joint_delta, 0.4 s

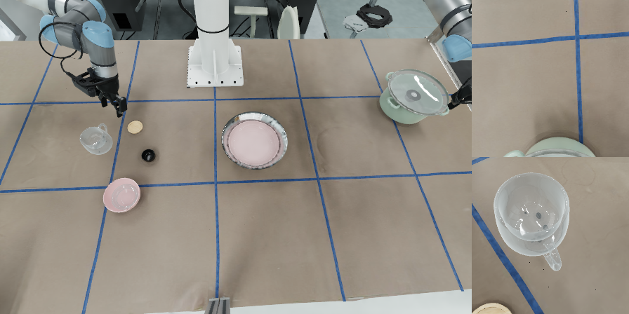R joints 17 -98 124 -85 84 113, 297 -416 66, 24 -27 -93, -60 -80 8, 77. L joints -89 -86 -100 -82 -131 4, 446 834 234, -6 9 -99, -6 -99 -9, 87. Camera 857 24 807, -41 6 -91, 6 100 3

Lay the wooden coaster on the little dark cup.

R621605428555737429500 L500500500500500500499
